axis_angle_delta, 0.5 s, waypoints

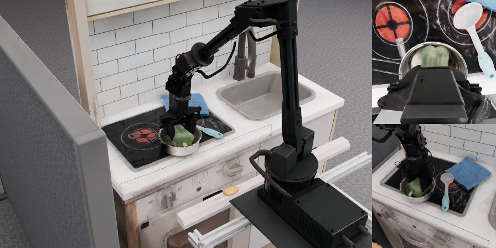R 265 78 38, 2 1 -100, -13 -99 -2, 39. Camera -462 528 651, 69 -44 -57, -54 -84 0

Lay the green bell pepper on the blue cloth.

position: 0.4 0.2 2.5; rotation: -0.31 0.95 0.00 0.8; gripper: 0.0
